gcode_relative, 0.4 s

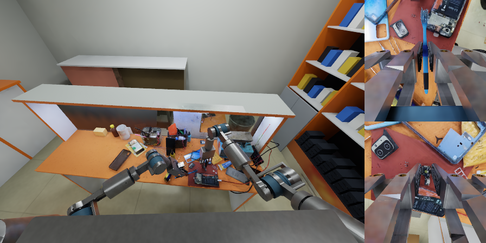R 484 -157 36, 0 -1 -100, 23 -97 1, 19. L 422 -26 54, 14 -47 -87, -96 -27 0, 9. Base. Camera 56 2 876, 73 -1 -68, -2 -100 -1

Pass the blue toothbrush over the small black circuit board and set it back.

T1 G91 G1 X0.3 Y0.1 Z0.0 A0.0 B0.0 C-1.4 S13.0
T2 G91 G1 X0.7 Y-4.3 Z0.0 A0.0 B0.1 C-0.3 S0.0
